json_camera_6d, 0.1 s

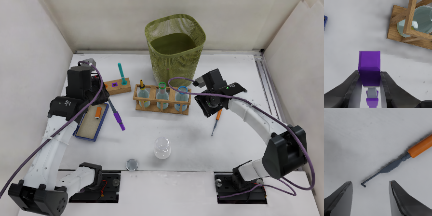R 204 13 927, -15 12 98, 84 -51 19, 34. L -226 -56 823, 9 -36 93, 96 -22 -18, 15. Camera 940, -1 -50 -87
{"right": {"position": [0.204, 0.013, 0.927], "rotation": [-0.524, -0.851, 0.027, 0.839, -0.511, 0.187], "gripper": 0.034}, "left": {"position": [-0.226, -0.056, 0.823], "rotation": [-0.267, -0.905, -0.331, 0.960, -0.219, -0.175], "gripper": 0.015}}

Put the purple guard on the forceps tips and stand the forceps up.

{"right": {"position": [0.235, 0.006, 0.956], "rotation": [-0.212, -0.963, 0.164, 0.976, -0.203, 0.073], "gripper": 0.034}, "left": {"position": [-0.249, -0.092, 0.814], "rotation": [-0.203, -0.813, -0.546, 0.978, -0.194, -0.076], "gripper": 0.000}}
